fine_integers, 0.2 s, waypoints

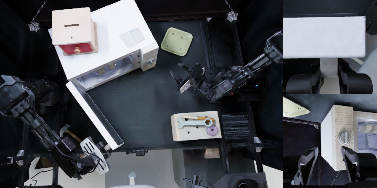R 59 -189 167, 73 58 -36, -62 79 2, 45. L -286 139 167, 20 -29 -94, -83 -56 -1, 17. Camera -239 -10 1010, 21 -1 -98, -6 -100 0
5876,-18912,16674,-6264,18652,4631,4544,-28553,13899,16711,25986,-13818,4786,1717

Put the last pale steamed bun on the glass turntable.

6080,-19402,15963,-6533,18553,4378,4594,-28775,14036,16592,25969,-13898,4762,0
